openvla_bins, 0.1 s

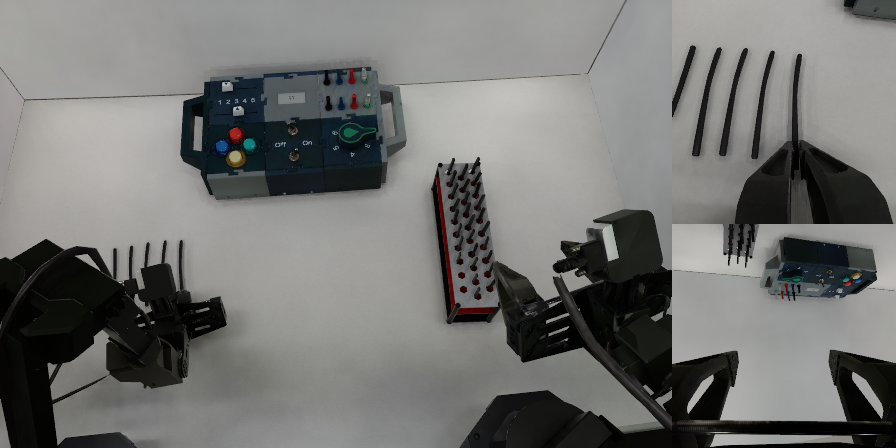R 200 39 582, -28 -44 85, -95 27 -18, 71. L -255 120 957, -14 -36 92, 98 -21 7, 3. Camera 931, -2 -43 -90

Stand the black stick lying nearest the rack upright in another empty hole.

128 128 128 128 128 128 255 128 128 128 128 128 128 0
